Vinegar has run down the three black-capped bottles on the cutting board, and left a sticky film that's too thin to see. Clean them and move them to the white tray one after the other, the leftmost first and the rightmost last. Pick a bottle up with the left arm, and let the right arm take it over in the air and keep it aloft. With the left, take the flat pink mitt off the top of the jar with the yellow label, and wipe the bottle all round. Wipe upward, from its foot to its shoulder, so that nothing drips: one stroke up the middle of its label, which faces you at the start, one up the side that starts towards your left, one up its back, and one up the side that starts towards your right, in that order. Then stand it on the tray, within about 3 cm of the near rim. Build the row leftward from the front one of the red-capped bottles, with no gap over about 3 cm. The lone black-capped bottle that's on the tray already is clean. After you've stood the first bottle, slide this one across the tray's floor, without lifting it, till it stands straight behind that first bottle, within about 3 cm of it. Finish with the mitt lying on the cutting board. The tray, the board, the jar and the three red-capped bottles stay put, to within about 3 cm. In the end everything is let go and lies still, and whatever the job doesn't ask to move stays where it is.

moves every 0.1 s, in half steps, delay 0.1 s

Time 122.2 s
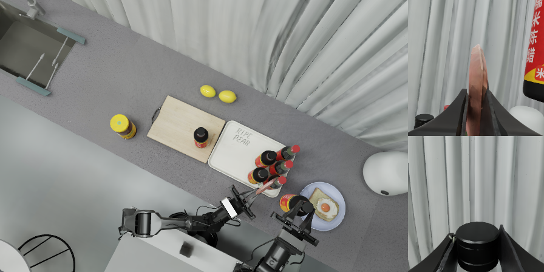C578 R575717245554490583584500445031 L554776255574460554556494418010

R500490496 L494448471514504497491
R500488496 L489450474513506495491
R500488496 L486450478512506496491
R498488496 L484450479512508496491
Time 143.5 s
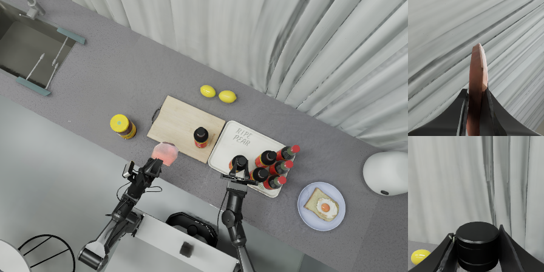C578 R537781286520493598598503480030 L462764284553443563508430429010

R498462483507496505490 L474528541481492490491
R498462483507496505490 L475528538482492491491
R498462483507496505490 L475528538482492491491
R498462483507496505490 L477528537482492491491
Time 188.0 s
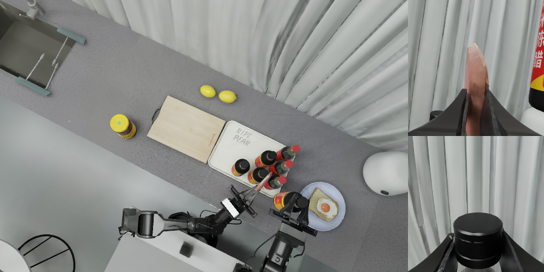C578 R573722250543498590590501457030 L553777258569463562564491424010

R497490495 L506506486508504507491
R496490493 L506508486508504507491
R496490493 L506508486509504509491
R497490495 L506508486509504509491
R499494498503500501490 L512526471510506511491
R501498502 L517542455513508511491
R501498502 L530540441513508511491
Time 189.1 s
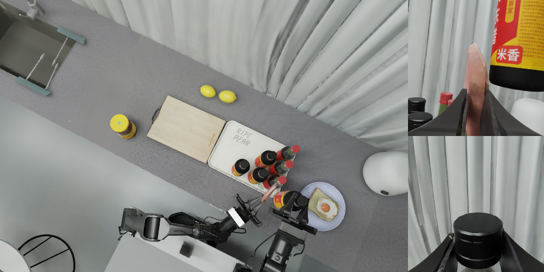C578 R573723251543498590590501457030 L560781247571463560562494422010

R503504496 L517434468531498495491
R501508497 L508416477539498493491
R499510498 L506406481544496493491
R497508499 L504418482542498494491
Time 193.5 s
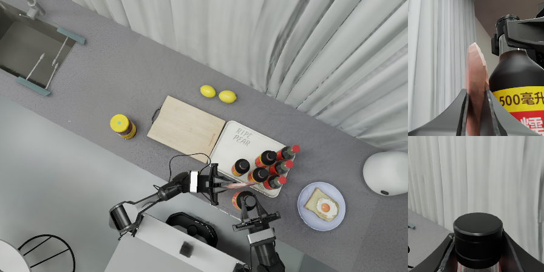C578 R534726250474497597597501526030 L526748262575434495503511401010

R514494501500514509490 L470560538485480515491
R520494503502516508490 L465558511487478514491
R525494505502520508490 L463564495486474516491
R520492503502516508490 L470564495485476515491
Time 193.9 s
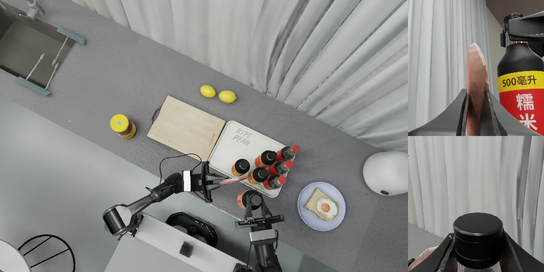C578 R539727251488497599599501512030 L520755261579439503512511401010

R522490502504516507490 L487562480487478514491
R522490502503516505490 L500564466490478515491
R516488501505514504490 L506562468490480516491
R519490501505516504490 L510562463490480516491
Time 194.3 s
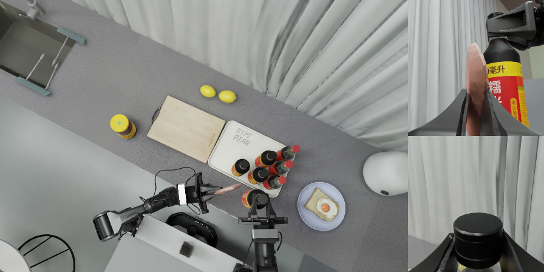C578 R544727252501498600600501499030 L517760252581442511521511403010

R522490504504518503490 L513562452492482515491
R516490505504512503490 L514556466494484514491
R519494506501514502490 L524556465495484516491
R521498509501516502490 L536558456495482516491
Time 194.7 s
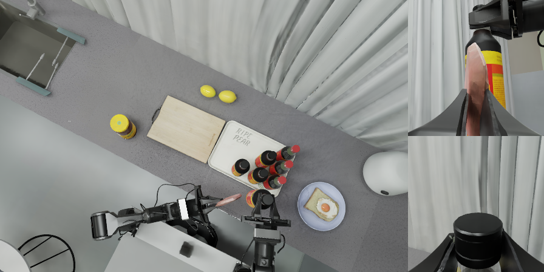C578 R548726252511496599599501489030 L518763243582445517527510404010

R517500511499514503490 L534556462497484515491
R522502511498516501490 L549558465497484515491
R523504510498518501490 L561556461499484514491
R525504509498520501490 L566554454500484513491
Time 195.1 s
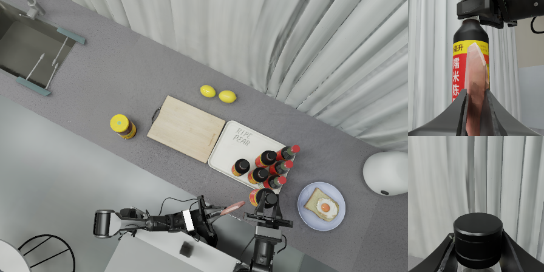C578 R551726253520496598598501480030 L524767236582449525533508406010

R520502508498516501490 L549550468502488512491
R517502507498514501490 L542546473502490512491
R516500505498512501490 L539542475504490512491
R516500505498512501490 L540540472504492512491
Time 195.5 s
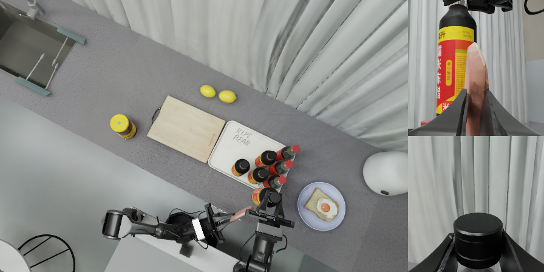C578 R554726254526496596597502474030 L530770232582451530538507408010

R516502505497512499490 L536540474506494511491
R515502503497512499490 L531536477506494511491
R514504504497510499490 L526534480507496510491
R513504502497510499490 L523532479506496508491
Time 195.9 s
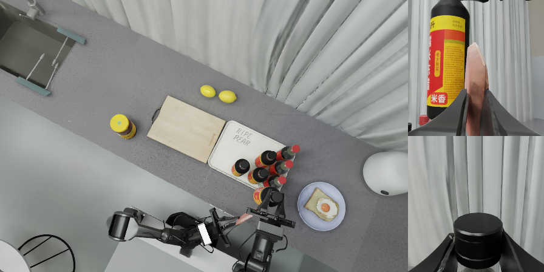C578 R556726254530496595595502470030 L534773229581454535542507410010

R513504502497508499490 L523530479506498508491
R513504502497510499490 L522530477506498508491
R513504502497510499490 L521530480507500510491
R513504502497508499490 L516528483509500509491
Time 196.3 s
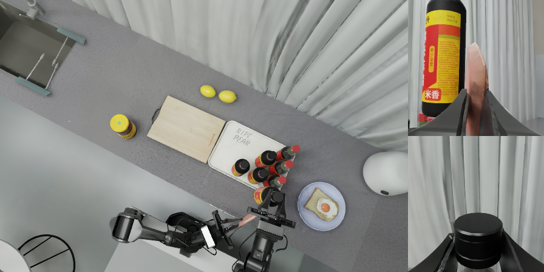C578 R556726254532496595595502468030 L537774227581455537544506411010

R511502503497506499490 L512524485509500509491
R508502503497506499490 L509522486508502507491
R506504503496506497490 L509522486508502507491
R508506503496506497490 L509522486510502506491
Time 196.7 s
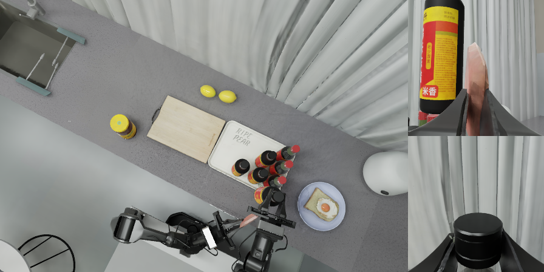C578 R556725254533496594595502467030 L537774227581455538545506411010

R508506503496506497490 L509522486510502506491
R508504503497506499490 L508522485508504507491
R508506503497506499490 L506522486508504507491
R508506503496506497490 L508522485508504507491
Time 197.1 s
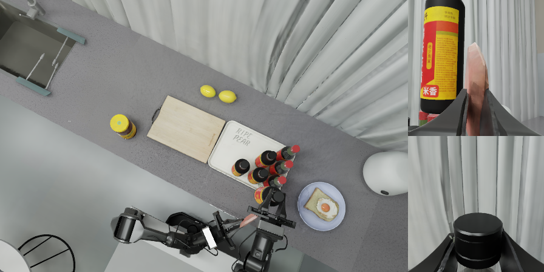C578 R556725254533496594594503467030 L537774227581455538545506411010

R508506503496506497490 L508522485511504508491
R508506503496506497490 L508522485511504508491
R508506503496506497490 L508522485508502507491
R508506503496506497490 L508522485508504507491
R518510504495512498490 L536530488509500509491
R529514507492520497490 L565538491509496513491
R531514507492520497490 L566540492509494513491
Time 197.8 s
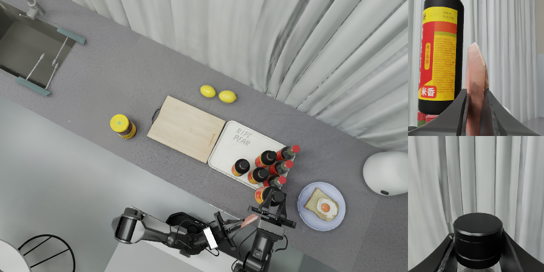C578 R558726255536497593593502464030 L541775227580455539546506412010

R533508503493522499490 L572544500508492516491
R536504499496524500490 L580542505506490515491
R537500497497526499490 L583540508505490513491
R537500494499528498490 L580540519505490513491
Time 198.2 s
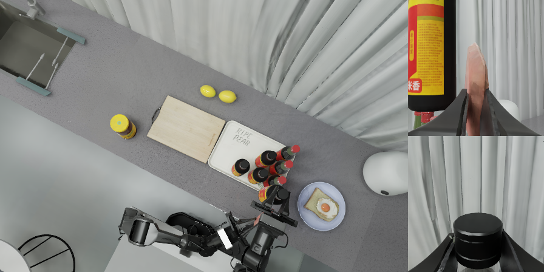C578 R562727256545499589589501455030 L553779229579458545552506415010

R539500493499530498490 L576538528505490513491
R530500493499524498490 L539526540505494513491
R521500493498516501490 L505516547506498511491
R518504491497512499490 L483494545506502503491
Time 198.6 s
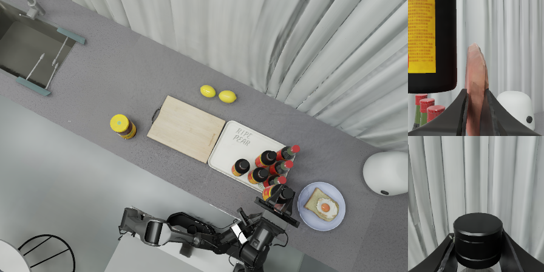C578 R565727256553498585585501447030 L561785236577463552558507419010

R517506489496512497490 L475476538508504498491
R517512489495512496490 L480440522509508486491
R519516488495512494490 L485414510508510477491
R520516487494512492490 L487412505508508477491
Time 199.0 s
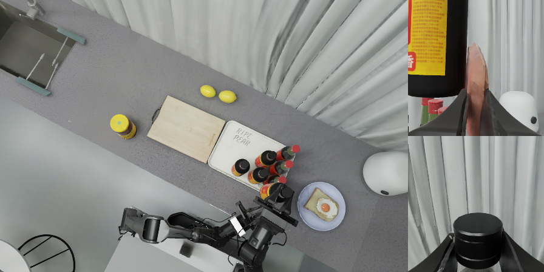C578 R564728258552499585585503448030 L561781240577460549555504417010

R522512482496512493490 L486404503508508473491
R524510476496514493490 L489402501508508473491
R526506473499514494490 L492412502509508475491
R526506473497514495490 L500420496509508479491
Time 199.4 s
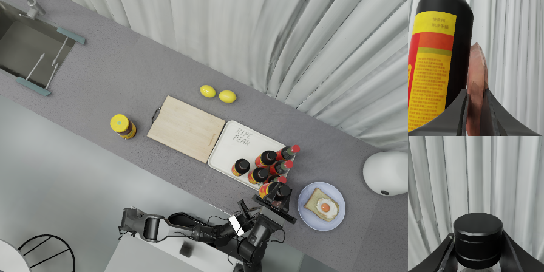C578 R564732258552500585585502448030 L560765240571447546552495415010

R526504473499514494490 L504426491509508479491
R526502473497514495490 L515446472509506486491
R525498475498514492490 L525466453509506495491
R511494478499506494490 L514498450508512507491
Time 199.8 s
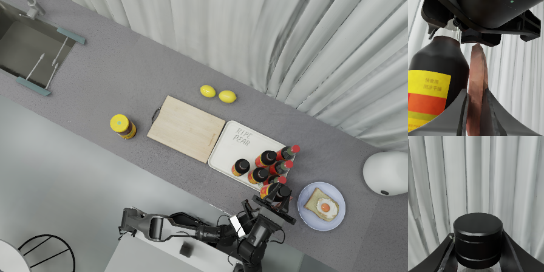C578 R564732257552499585585501448030 L562755239565438545549489414010

R498494483498496496490 L498516445509518513491
R478492489496484497490 L473534453508526516491
R463490490497476499490 L452540460509532518491
R456486489499472498490 L434542469509536518491
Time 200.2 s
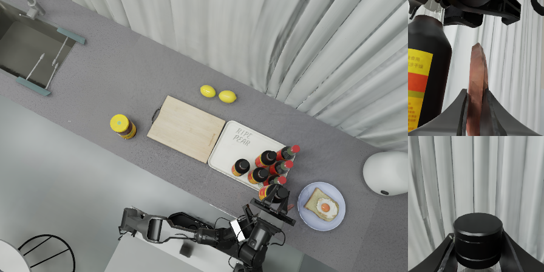C578 R560732257544500590590500456030 L560761232573443538541492409010

R452482487499470498490 L425542478508536516491
R463480486502476499490 L441536486507530514491
R460476485502474499490 L441542491506530515491
R456474485504470500490 L437552492507532517491
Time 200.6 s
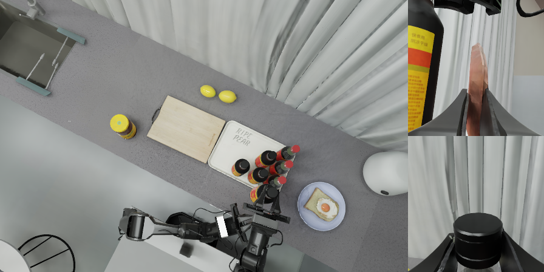C578 R552731257528501596596501472030 L548765231582448524525495403010

R458474484504472500490 L444552496507528517491
R453472484504470500490 L442554501507530517491
R448470482505468502490 L437560506505532518491
R460474485507474501490 L453552505504524516491
